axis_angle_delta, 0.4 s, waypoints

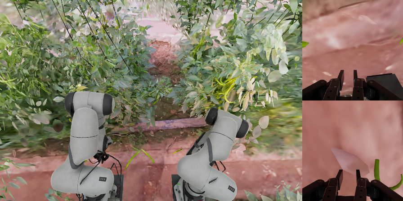R 221 -482 19, -5 -12 -99, 95 -31 -1, 31. L 210 337 145, -40 9 -91, -22 -98 0, 23. Camera -126 -11 1509, 54 -2 -84, -1 -100 2

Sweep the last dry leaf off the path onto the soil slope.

right position: 0.9 3.3 -0.4; rotation: 0.12 -0.34 -0.93 1.0; gripper: 3.1
left rotation: 0.22 0.34 -0.91 0.1; gripper: 2.2
